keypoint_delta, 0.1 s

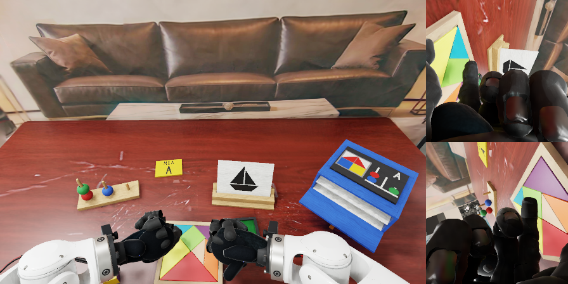R 32 566 262, -6 83 55, 92 26 -29, 40, tips -60 -128 168, -30 -173 164, -30 -151 102, -14 -149 95, -3 -130 70. L -124 565 276, 7 86 51, 88 -29 37, 40, tips -33 130 203, -15 171 193, -1 133 118, 2 131 100, 14 126 83. Camera 616, 0 68 73, 100 0 0

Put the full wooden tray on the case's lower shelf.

R495502503493499500501501499t500501500i500501500r500500500 L491501501496502497504499500t500499500i500500500m500500500l500500500
